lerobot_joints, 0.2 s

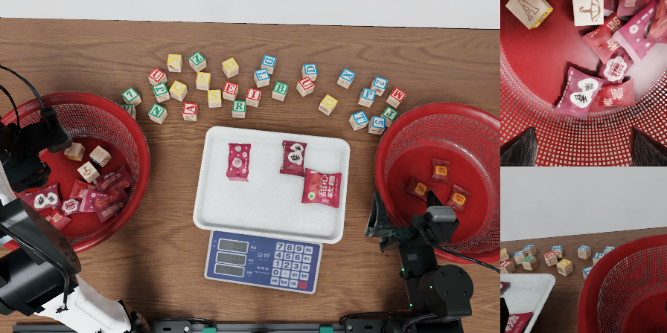R joints 3 0 2 -6 -1 5, 240 -237 186, 100 6 -7, 5 -100 -9, 100. L joints 32 109 96 -77 0 84, 302 446 146, 0 0 -100, -78 -63 0, 60. Camera 27 70 913, 35 -4 -94, -1 -100 4
{"right_j1.pos": 2.9, "right_j2.pos": 0.3, "right_j3.pos": 1.5, "right_j4.pos": -5.7, "right_j5.pos": -1.4, "right_j6.pos": 5.5, "right_grip.pos": 100, "left_j1.pos": 32.2, "left_j2.pos": 109.4, "left_j3.pos": 96.1, "left_j4.pos": -76.7, "left_j5.pos": -0.1, "left_j6.pos": 83.9, "left_grip.pos": 59}

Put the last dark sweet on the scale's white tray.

{"right_j1.pos": 2.9, "right_j2.pos": 0.3, "right_j3.pos": 1.5, "right_j4.pos": -5.7, "right_j5.pos": -1.4, "right_j6.pos": 5.5, "right_grip.pos": 100, "left_j1.pos": 34.0, "left_j2.pos": 109.8, "left_j3.pos": 85.4, "left_j4.pos": -65.0, "left_j5.pos": -6.4, "left_j6.pos": 96.4, "left_grip.pos": 61}
